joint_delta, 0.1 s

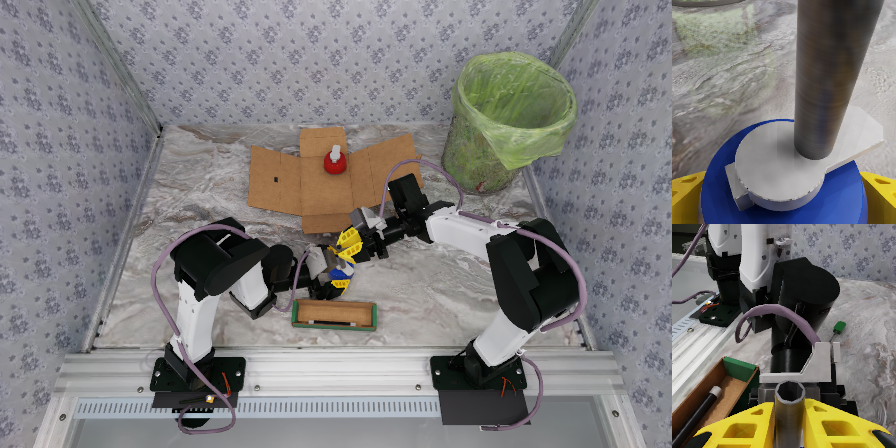R joints 26 98 54 -14 -74 -57, 235 -13 144, -29 93 -24, 96 29 -1, 13. L joints -40 121 23 78 30 9, 244 -7 16, 30 -91 -29, -95 -32 0, 70. Camera -112 -1 853, 50 0 -87, 0 -100 -1

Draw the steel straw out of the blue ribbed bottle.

R497514502492489486487 L499530499477482520489
